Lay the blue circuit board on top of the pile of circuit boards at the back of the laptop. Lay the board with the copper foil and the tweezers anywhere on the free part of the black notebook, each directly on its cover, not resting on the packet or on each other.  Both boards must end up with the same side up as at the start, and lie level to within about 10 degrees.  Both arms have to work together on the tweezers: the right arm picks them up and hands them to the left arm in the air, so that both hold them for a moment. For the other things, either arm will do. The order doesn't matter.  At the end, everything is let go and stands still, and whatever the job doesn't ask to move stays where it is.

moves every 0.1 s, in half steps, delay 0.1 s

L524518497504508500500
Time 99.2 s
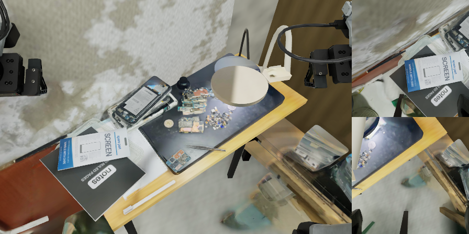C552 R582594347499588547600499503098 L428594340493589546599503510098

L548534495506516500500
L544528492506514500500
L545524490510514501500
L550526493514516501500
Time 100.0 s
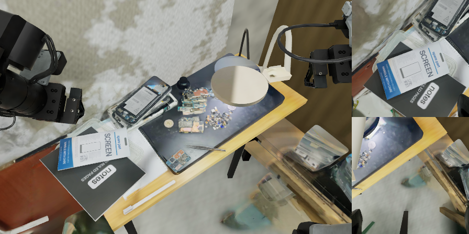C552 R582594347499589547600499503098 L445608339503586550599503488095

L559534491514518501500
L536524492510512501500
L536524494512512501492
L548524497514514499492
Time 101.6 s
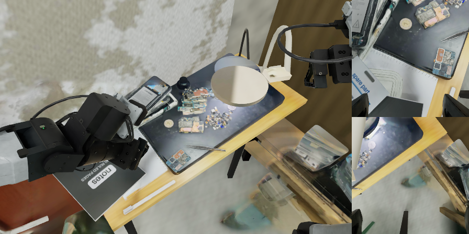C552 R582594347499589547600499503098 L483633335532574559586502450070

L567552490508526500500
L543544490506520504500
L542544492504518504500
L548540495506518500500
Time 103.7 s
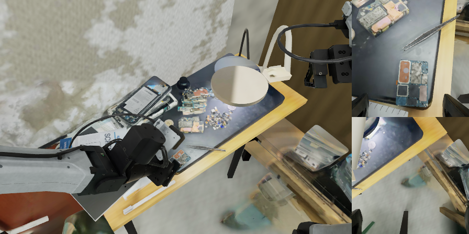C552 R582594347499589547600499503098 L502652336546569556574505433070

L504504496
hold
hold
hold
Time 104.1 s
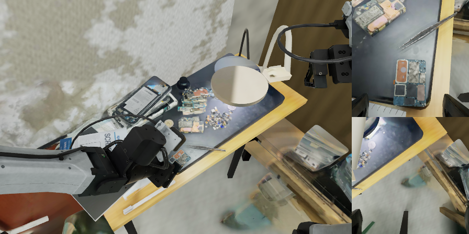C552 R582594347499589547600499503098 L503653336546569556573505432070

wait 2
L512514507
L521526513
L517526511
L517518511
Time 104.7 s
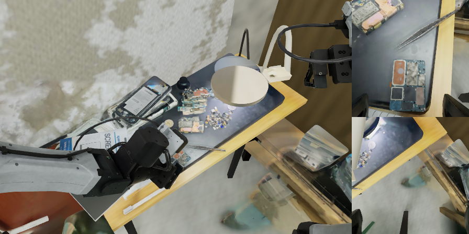C552 R582594347499589547600499503098 L504658336545571555573506432070

L519504515
L517508515
L515506513
L513498513
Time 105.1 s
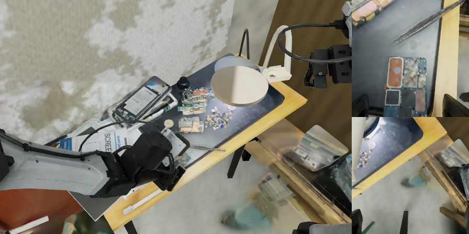C552 R582594347499589547600499503098 L505662337546570555573506432070

L513496513
L515496515
L517500517
L515504517
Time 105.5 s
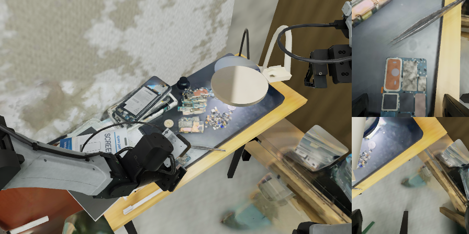C552 R582594347499589547600499503098 L506663338546569555573506432070

L511504513
L508506508
L504504508
L504506508
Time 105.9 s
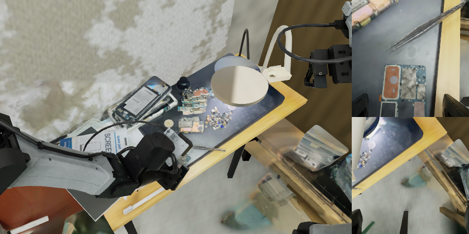C552 R582594347499589547600499503098 L507663339547568556573506432070

L504504508
L504506508
L502504504
L500504500
L500506498
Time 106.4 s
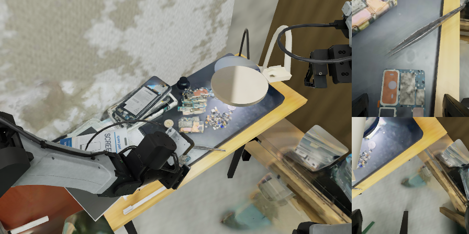C552 R582594347499589547600499503098 L508663339547568556573506432070

L500504498
L498504498496500502460
L498504498496500500460
L500504496496500500460
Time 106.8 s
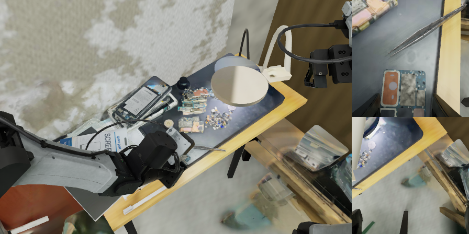C552 R582594347499589547600499503098 L508663339547568556573507432041

L500504496498500500460
L500504496498500500460
L498504498498500500460
L498490498
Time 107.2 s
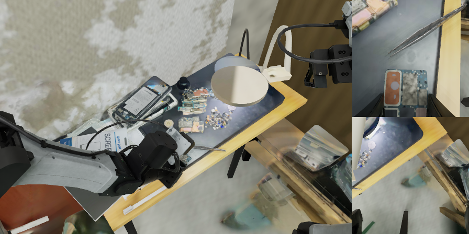C552 R582594347499589547600499503098 L509663339547568556573506432041

L498476496
L500444498
L500416498
L506420506504500492490
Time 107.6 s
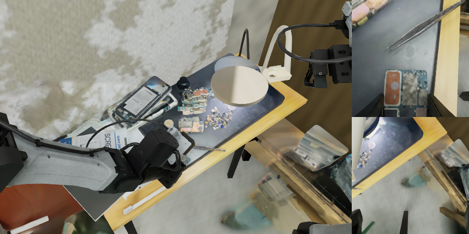C552 R582594347499589547600499503098 L506662337543575551572506431041

L515422517513498487490
L519430523515498485490
L513436521515496487490
L513436523515496487490
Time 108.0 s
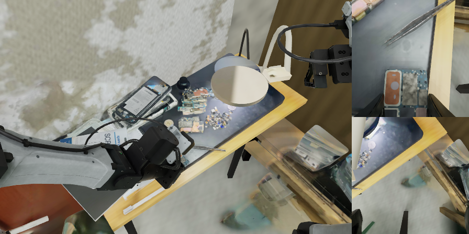C552 R582594347499589547600499503098 L507660336544575549571504430041

L511436523515496487490
L511444521515496489490
L507462516510496493490
L499484512506496498490
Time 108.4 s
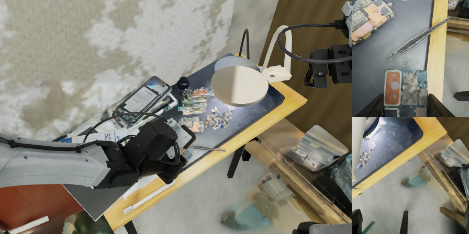C552 R582594347499589547600499503098 L509653338548570553572503430041

L496496506
L496498504
hold
hold
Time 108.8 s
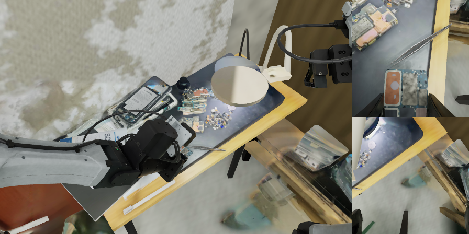C552 R582594347499589547600499503098 L509653339547569554573505431041

hold
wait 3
L507494526500508502490
L513484555498514502490
L515486551498516502490
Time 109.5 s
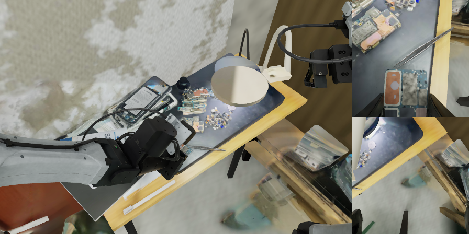C552 R582594347499589547600499503098 L509649344547568556573505432041

L521502547496522504490
L524518543492528508490
L529514562492532508490
L524512541492526506490
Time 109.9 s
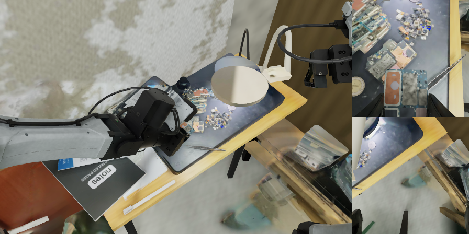C552 R582594347499589547600499503098 L511644357552568553568505427041

L528510538494530504490
L530512544492532504490
L531510562492532504490
L524516541492526504490
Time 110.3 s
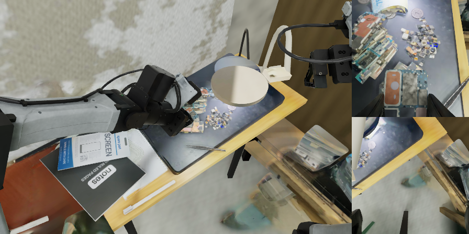C552 R582594347499589547600499503098 L514641367556569547561505421040

L528518540494528502490
L530520546492530504490
L531518564492532504490
L522522545492526502490
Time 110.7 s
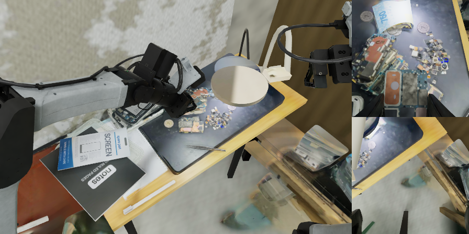C552 R582594347499589547600499503098 L516639376558570540553504416040

L526528543494528500490
L530534544492528502490
L529540550492528502490
L520544537492524502490
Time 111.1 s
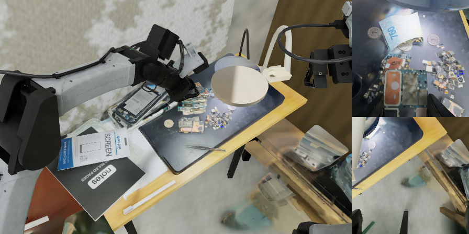C552 R582594347499589547600499503098 L519638386561571535545504411040

L519550523494520500490
L519554513494518500490
L518560507492516500490
L514564505490514501490
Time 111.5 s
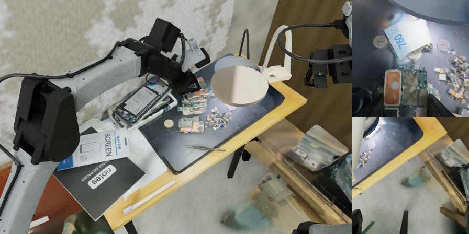C552 R582594347499589547600499503098 L522640391564570532540505409040

L508560502490510501490
L508556498490510501490
L508554494490508499490
L508556494490508499490
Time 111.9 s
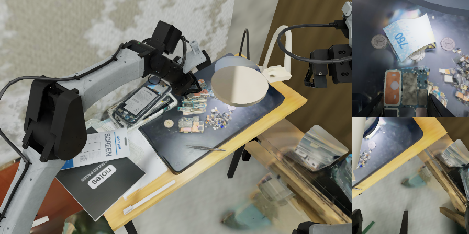C552 R582594347499589547600499503098 L522643393564571530539505408041

L506560494490508499490
L504562492490508501490
L504558492490506501490
L503554490490506501490
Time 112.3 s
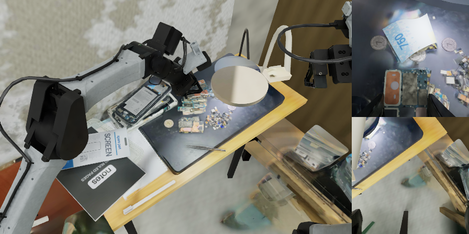C552 R582594347499589547600499503098 L523644394565570531538505408041

L503554490488506501490
L501556488488506503490
L503556488488506503490
L501548490490506503490
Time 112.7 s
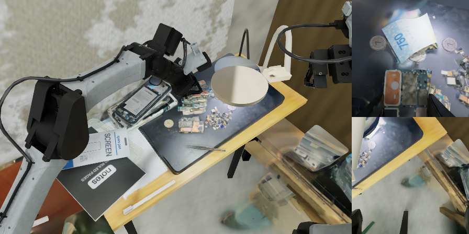C552 R582594347499589547600499503098 L523648393565571528537503407041

L500526492494504502490
L500510496
L500510496
L500510496
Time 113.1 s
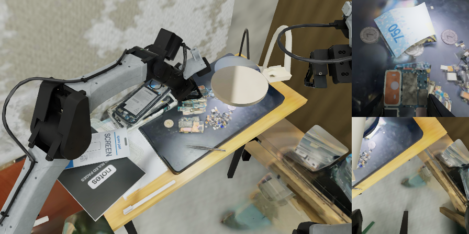C552 R582594347499589547600499503098 L523649393565571526536502407041

L500510496
L500510498
L500510498
L500508498
L500508498
L500508498
L500508498
L500508498
L500508498
L500508498
L500508498
L500508498
L500508498
L500508498
L498508498498500500517
L498506498498500500517
L500506498498500500515
L500494500
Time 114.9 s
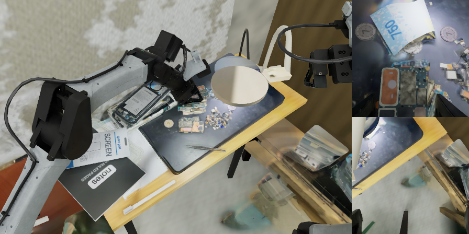C552 R582594347499589547600499503098 L523651392565572525535501406056

L500488500
L498488500
L498460500
L500430500
L489420477502506506500
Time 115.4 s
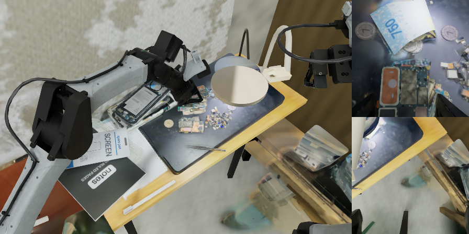C552 R582594347499589547600499503098 L522650391562575523536499407057

L482420457505512510500
L488424465510512507500
L484426457513518513506
L489428447515526519506
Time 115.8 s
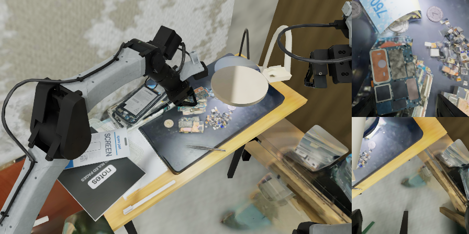C552 R582594347499589547600499503098 L516650383554583514531496405061

L488426431519532525507
L496424434523536525500
L504416466527526514500
L501416478530524510500
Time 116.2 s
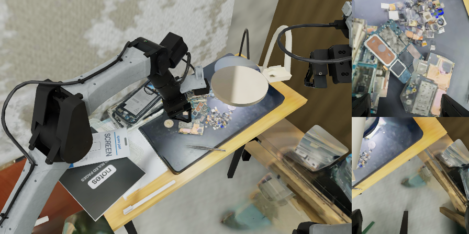C552 R582594347499589547600499503098 L513652370540592502516495401066

L501416484532522508500
L497420478530522510500
L501424484526516503500
L504442494520510499500
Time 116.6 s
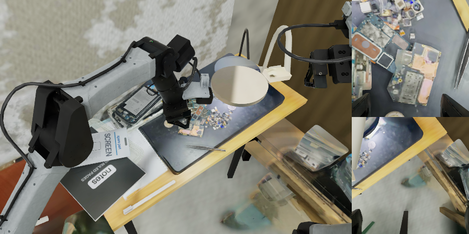C552 R582594347499589547600499503098 L513650366533594504507502400066

L504454502518506497500
L508458504516506495500
L512456505516506493500
L516452505519506491500
